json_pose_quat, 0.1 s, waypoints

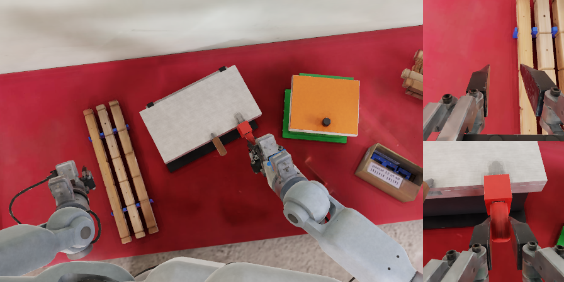R 394 4 164, 55 42 -72, 60 -80 -1, 18. L 247 444 150, 50 28 -82, 48 -88 0, 31. Camera 122 68 1431, 20 3 -98, 16 -99 0
{"right": {"position": [0.394, 0.004, 0.164], "rotation": [0.120, -0.881, -0.290, -0.354], "gripper": 0.018}, "left": {"position": [0.247, 0.444, 0.150], "rotation": [0.076, -0.924, -0.234, -0.292], "gripper": 0.031}}

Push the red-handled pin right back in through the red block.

{"right": {"position": [0.397, 0.006, 0.165], "rotation": [0.120, -0.881, -0.296, -0.350], "gripper": 0.000}, "left": {"rotation": [0.074, -0.925, -0.231, -0.292], "gripper": 0.032}}
